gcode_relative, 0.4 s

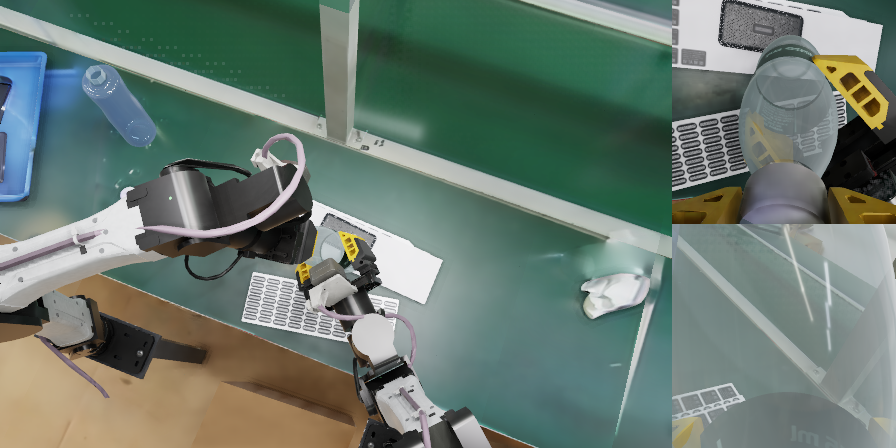R 261 -36 151, 71 70 -8, 68 -63 38, 62. L 235 3 257, 24 -32 -92, 5 -94 34, 32. Camera 74 -122 1031, 25 9 -96, 35 -94 0

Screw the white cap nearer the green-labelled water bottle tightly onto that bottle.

T1 G91 G1 X-0.2 Y-0.3 Z1.0 A0.4 B-0.2 C0.4 S51.8
T2 G91 G1 X0.2 Y-1.1 Z-1.4 A7.0 B-5.6 C-22.3 S0.0
